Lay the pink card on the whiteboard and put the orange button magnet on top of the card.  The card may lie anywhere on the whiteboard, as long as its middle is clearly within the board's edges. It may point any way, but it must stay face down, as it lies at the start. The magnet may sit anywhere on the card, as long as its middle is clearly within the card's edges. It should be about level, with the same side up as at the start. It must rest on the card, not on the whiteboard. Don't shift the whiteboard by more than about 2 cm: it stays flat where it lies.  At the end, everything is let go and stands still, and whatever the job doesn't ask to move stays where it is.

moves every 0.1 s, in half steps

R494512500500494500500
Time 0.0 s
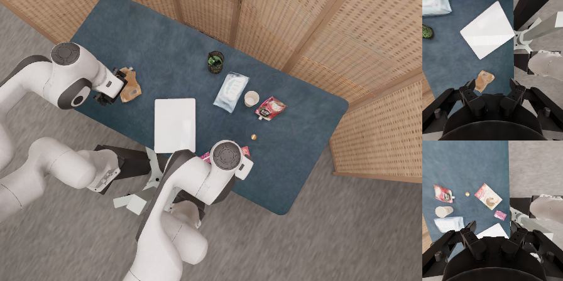C584 R510723254503600501449502414085e447642152 L404725320499600501447500415085e340641219

R490526499500486500500
R476560498500468500500
R466594497500454502500
R452632494500438502500
R444658492500428502500
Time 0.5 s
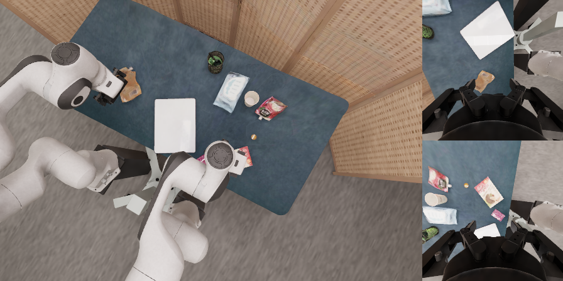C584 R505735255502600501470502405085e449641152 L404725320499600501447500415085e340641219

R441672489500418502495
R441678487498412502495
R445678488498410502495
R447676490498410502500
R455664490496418502500
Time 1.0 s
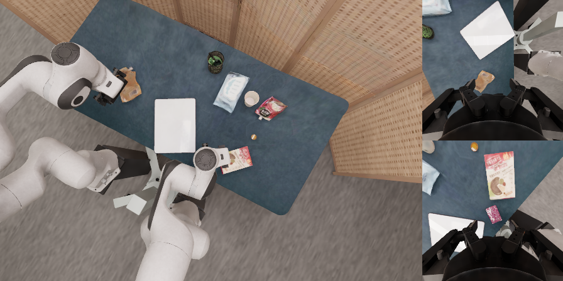C584 R494766254501600502523502403078e460637162 L404725320499600501447500415085e340641219

R463654491494424502500
R474632494494438502500
R482616497496450500500
R492588497496468500500
R498568496496480500500
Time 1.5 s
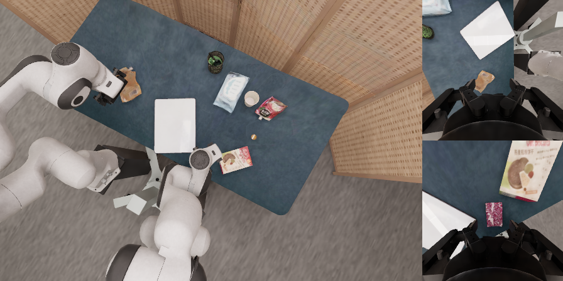C584 R488787253500600501553501415078e469633186 L404725320499600501447500415085e340641219

R502542498498488500500
R506524502498492500500
R506512504
R506506504
R504506502
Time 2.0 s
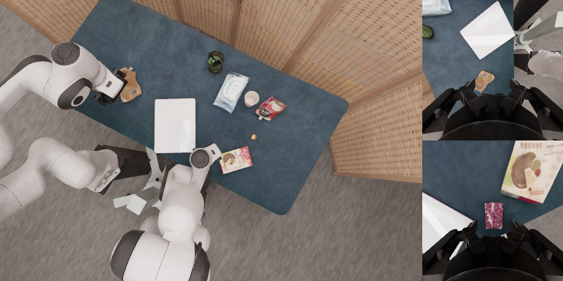C584 R488790253500600500555500417078e471634193 L404725320499600501447500415085e340641219

R502506500
R502506500
R502504500
hold
hold
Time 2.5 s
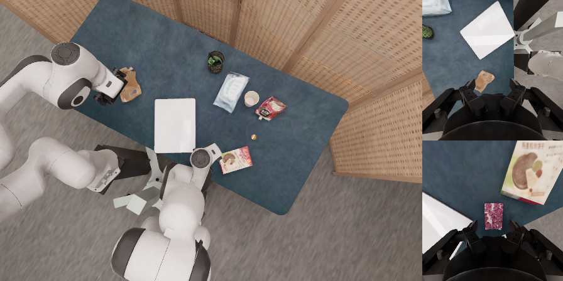C584 R489791253500600499556500417078e471634194 L404725320499600501447500415085e340641219

hold
hold
hold
R502510500
R504520500
R504536498
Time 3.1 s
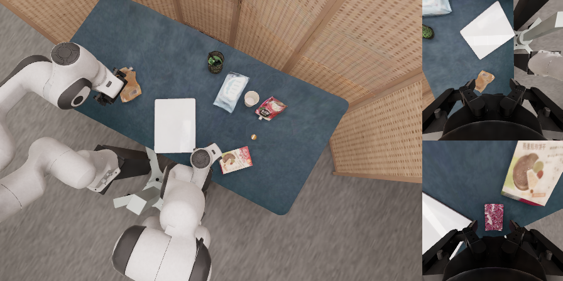C584 R489792253500600500557500418078e472635196 L404725320499600501447500415085e340641219

R504548498
R502548498
R502544500
R500536502
R498530504
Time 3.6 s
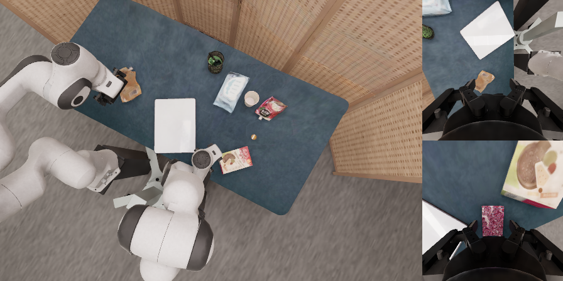C584 R489799253500600500557500418078e473637208 L404725320499600501447500415085e340641219

R500520502
R502512502
R502506500500504500494
R502502502502504500494
R500500500502504500492
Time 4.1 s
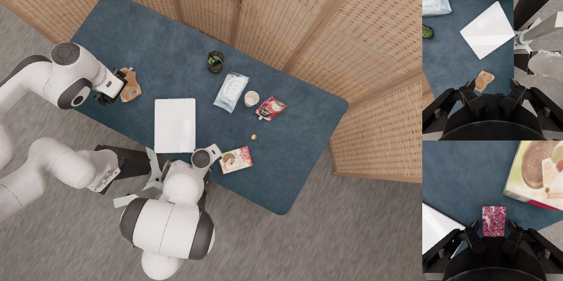C584 R489801253500600500557500418072e473639211 L404725320499600501447500415085e340641219

hold
R502500498500502502492
R502496496
R500498496500500500493
R500500500
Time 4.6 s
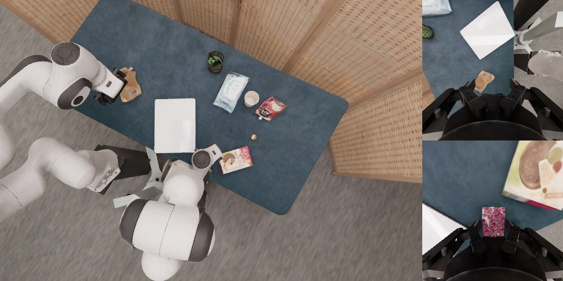C584 R490800253500600501556500417061e473638211 L404725320499600501447500415085e340641219

hold
R496506500
R496508500
R496506500500500500495
R496506500500500500495
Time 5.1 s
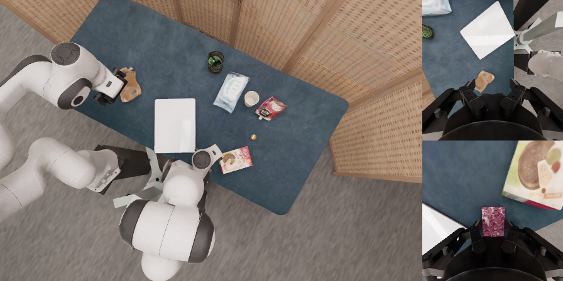C584 R490800253500600501556501417056e473638210 L404725320499600501447500415085e340641219

R494504500500500500460
R500500500
R500500500500500500504
R500502498498500500506
R500502498500500500506
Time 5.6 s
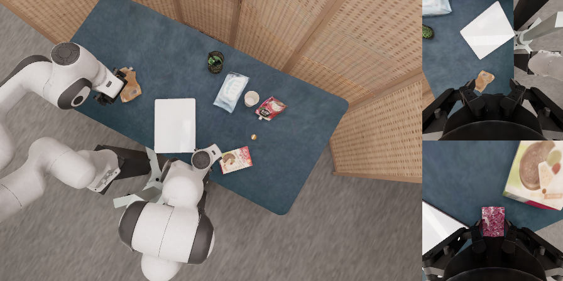C584 R490799254501600502556501417055e473638210 L404725320499600501447500415085e340641219

hold
hold
hold
hold
R500498500
R500498500500500500460
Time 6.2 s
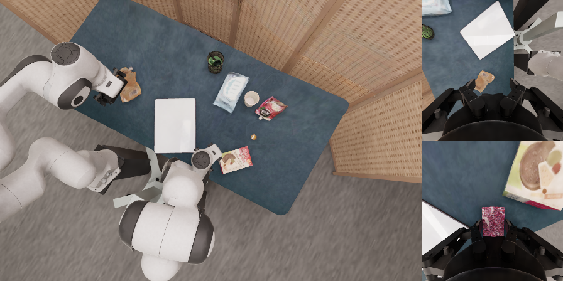C584 R490799254501600502556501417053e473638210 L404725320499600501447500415085e340641219

R500498498500500500460
R500498500500500500460
R498496498498500500460
R498496498498500500460
R496496498498500500460
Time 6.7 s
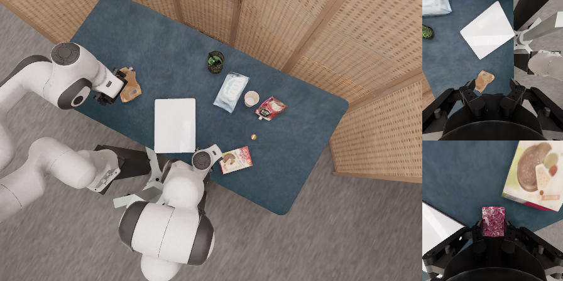C584 R490799253501600502557501418049e473638209 L404725320499600501447500415085e340641219

R494496500
R492496499
R492496499
R492496499
R492496499
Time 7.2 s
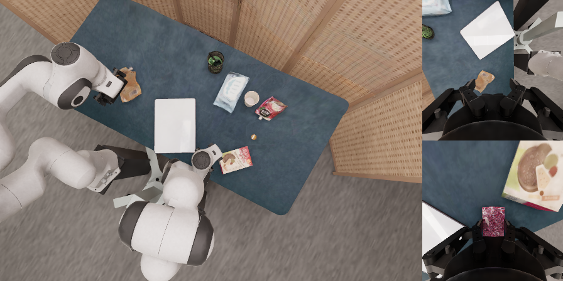C584 R490799254501600502557501418049e473638209 L404725320499600501447500415085e340641219

R494496498
R496496498
R498494498
R498494500
R500496500
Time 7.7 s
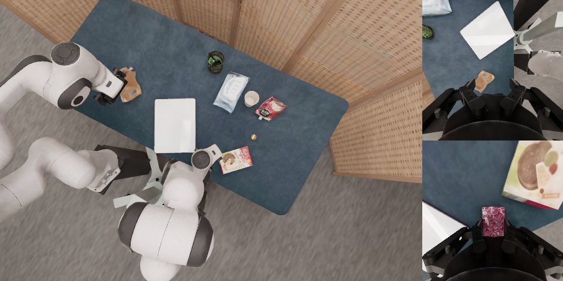C584 R490799253501600501556500417049e473638209 L404725320499600501447500415085e340641219

hold
hold
hold
hold
R498486498
R498472498
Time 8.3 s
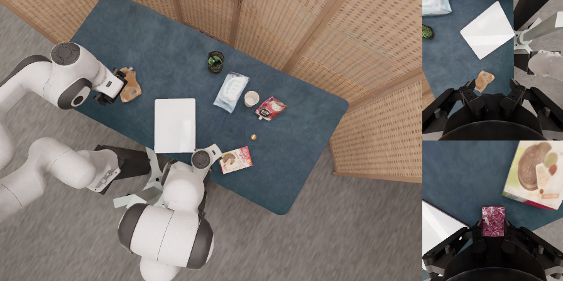C584 R490798253501600501556500417049e472637207 L404725320499600501447500415085e340641219

R476446518
R455426541
R416432576
R387444605
R372470618
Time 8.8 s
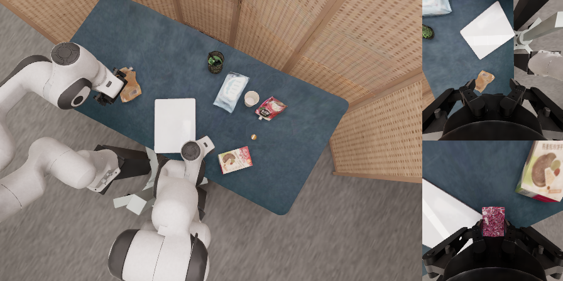C584 R478787263501600502557501418049e469634196 L404725320499600501447501415085e340641219

R370494618498500502490
R387518605
R404538597494502504490
R430556577494504504490
R449568560494504502490
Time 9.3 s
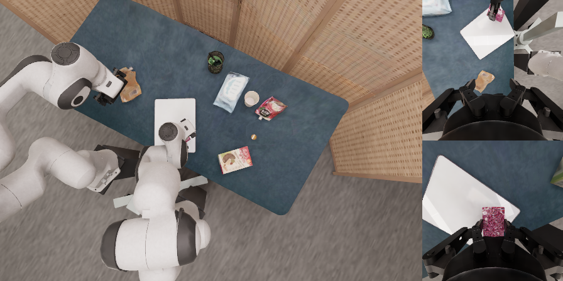C584 R459787280501600502557501418049e465636206 L404725320499600501447501415085e340641219

R467566540494504502490
R480562528
R486552523
R488546519
R489534517
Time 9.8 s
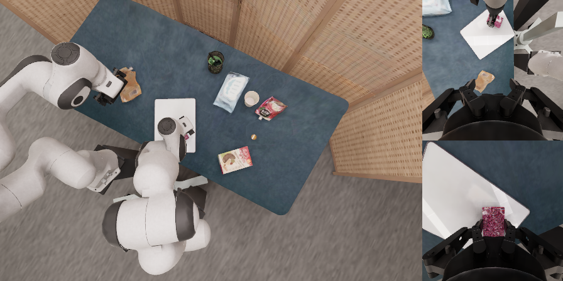C584 R457794282501600498557498418049e463640216 L404725320499600501447501415085e340641219

R489526517
R489520517504500502525
R489518517504500502525
R489518515504500502525
R491518515504500502518
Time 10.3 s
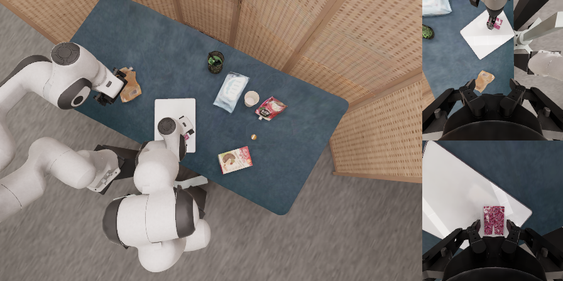C584 R457795283501600499557499418069e463641217 L404725320499600501447501415085e340641219

R491516511502502502509
R495514508
R498508506
hold
hold
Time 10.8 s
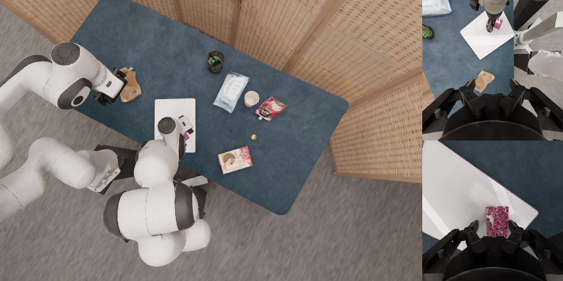C584 R456798284500600500556500417074e463642220 L404725320499600501447501415085e340641219

R502496498
R502494498
R502496496
R502496496
R502496496
R500496496
R500496496
R500496496
R500496496
R502496496
R502496496
R502496496
R500498496
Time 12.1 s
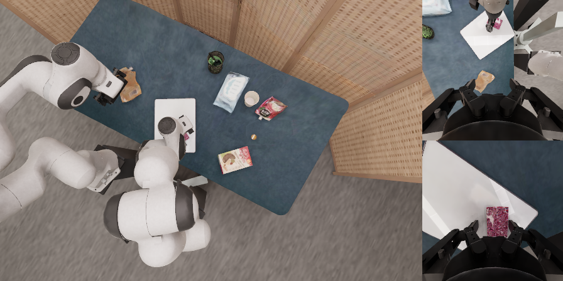C584 R456797284500600500556500417074e463642220 L404725320499600501447501415085e340641219

hold
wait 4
R500486500
R500470500
R518438499
R534410499
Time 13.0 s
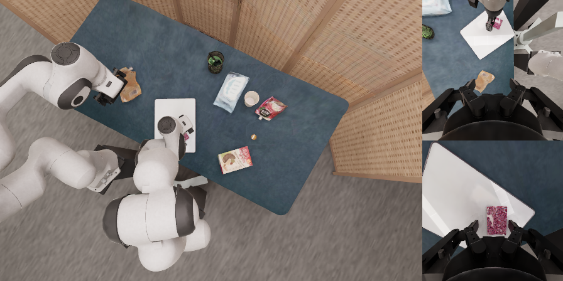C584 R457793284500600500556500417074e464640216 L404725320499600501447501415085e340641219

R580400498
R621400495
R655422492
R671444489
R675468490
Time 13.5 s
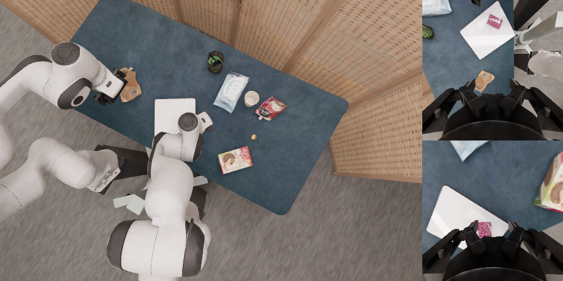C584 R481778285500600501556501417074e469635202 L404725320499600501447501415085e340641219

R673484492
R673494500498498500493
R674500506496498500493
R676508512496498500492
R679518516
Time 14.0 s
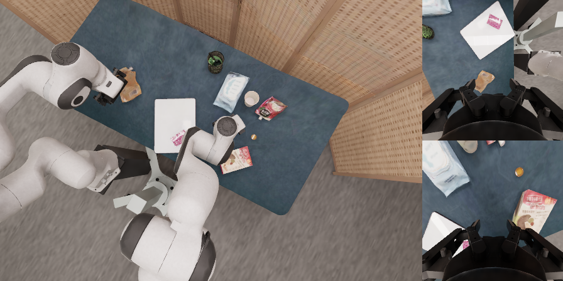C584 R514774282500600502556502417064e475636202 L404725320499600501447501415085e340641219

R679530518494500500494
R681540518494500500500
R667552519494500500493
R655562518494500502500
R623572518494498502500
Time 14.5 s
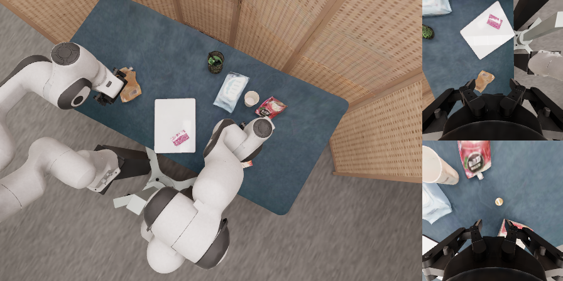C584 R545779282500600502556502417056e484641213 L404725320499600501447501415085e340641219

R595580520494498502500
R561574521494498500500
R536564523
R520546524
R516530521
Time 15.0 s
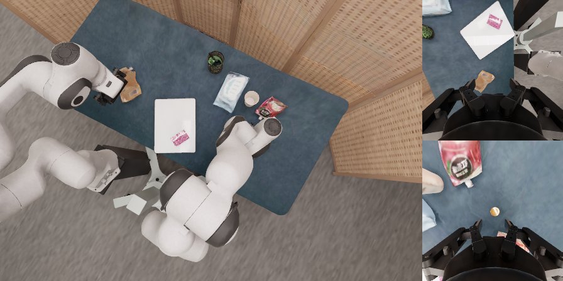C584 R553788282499600499556500417056e491647222 L404725320499600501447501415085e340641219

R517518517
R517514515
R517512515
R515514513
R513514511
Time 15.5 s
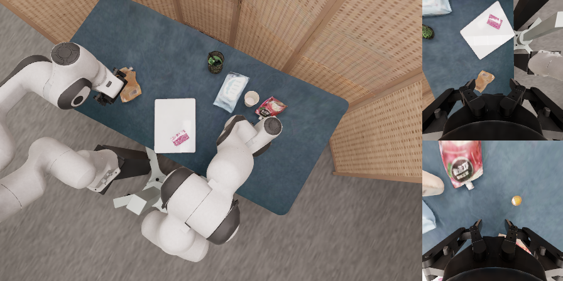C584 R554789283500600500557500417056e491648223 L404725320499600501447501415085e340641219

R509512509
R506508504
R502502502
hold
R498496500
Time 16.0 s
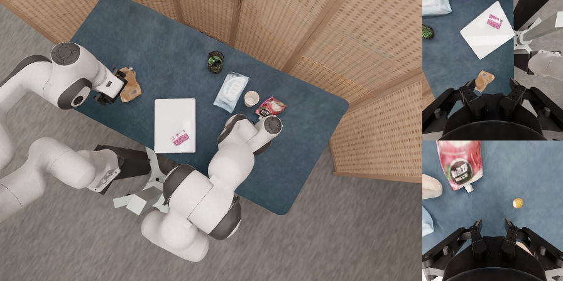C584 R555790284500600500557499418056e492650225 L404725320499600501447501415085e340641219

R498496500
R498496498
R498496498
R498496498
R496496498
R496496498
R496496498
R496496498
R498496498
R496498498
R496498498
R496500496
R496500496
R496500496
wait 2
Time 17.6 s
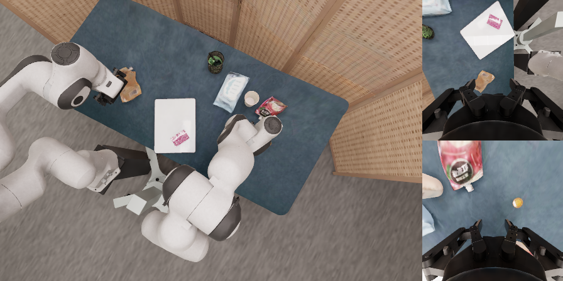C584 R555790284500600500557500418056e492649225 L404725320499600501447501415085e340641219

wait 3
R510496497
R521492492
R556492476
R587494465
R603496460
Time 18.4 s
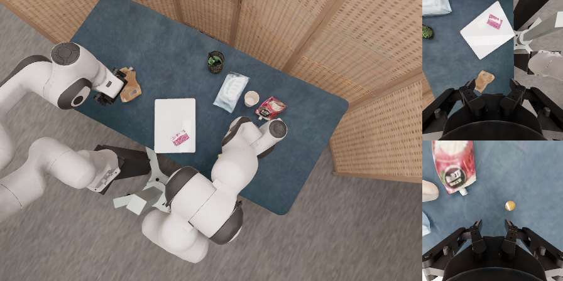C584 R561789280501600501556500417056e494649223 L404725320499600501447501415085e340641219

R605502462
R582512476
R559520491
R534524505
R517522511
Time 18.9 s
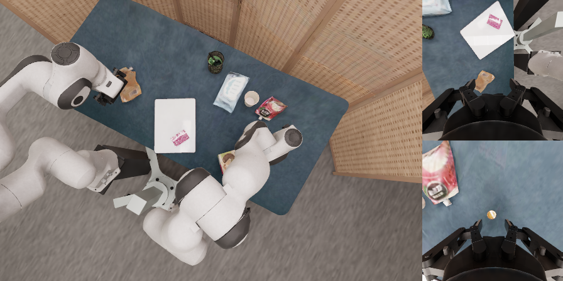C584 R573788274501600501556500417056e499651222 L404725320499600501447501415085e340641219

R511518515
R509514513
R509512511
R509512511
R509512509
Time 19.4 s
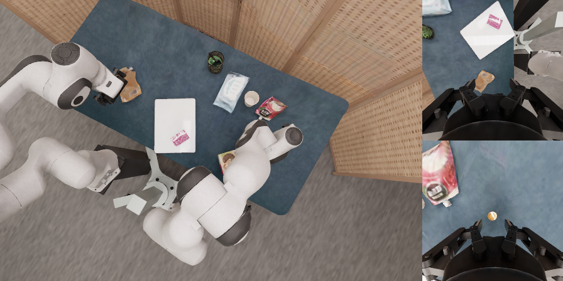C584 R574789275500600500556500417056e500652223 L404725320499600501447501415085e340641219

R508510507
R504506502
hold
hold
R498496498
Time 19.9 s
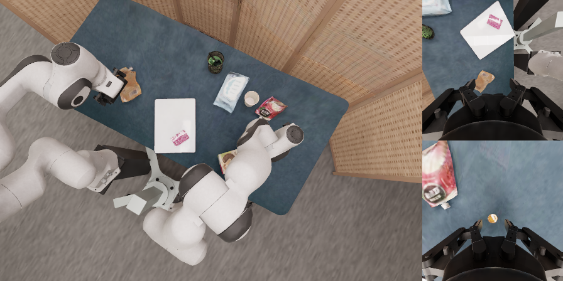C584 R575790276500600500557500418056e501653224 L404725320499600501447501415085e340641219

R498496498
R498496498
R498496498
R498496498
R498496498
R498496498
R498496498
R496496498
R496496500
R496496500
R496498498
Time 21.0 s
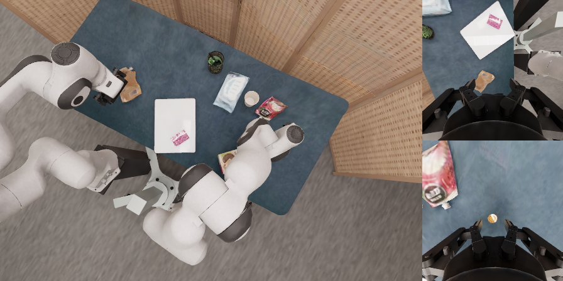C584 R575790276500600500557500418056e500653224 L404725320499600501447501415085e340641219

hold
hold
R498502498
hold
R498510500
R496520500
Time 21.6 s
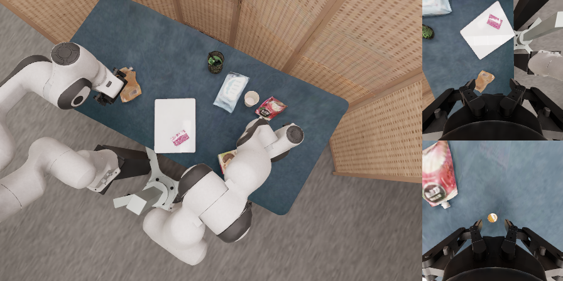C584 R574790275500600499556500417056e500653224 L404725320499600501447501415085e340641219

R496534502
R498546504
R503550508
R507550511
R511546511
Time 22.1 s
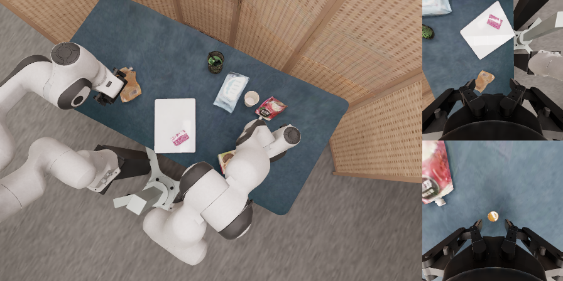C584 R572795275498600498556500417056e501655226 L404725320499600501447501415085e340641219

R513540511
R515530511
R517524511
R517518511502500496493
R517516511504500498493
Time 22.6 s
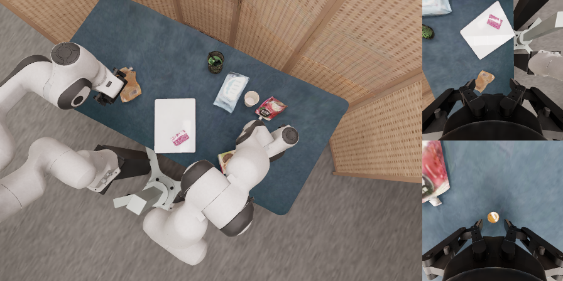C584 R572797274499600498556499417051e502656227 L404725320499600501447501415085e340641219

R517516511504500498491
R517516511502500496495
R517514511502500496492
R513512509500500498495
R508508507500500500492
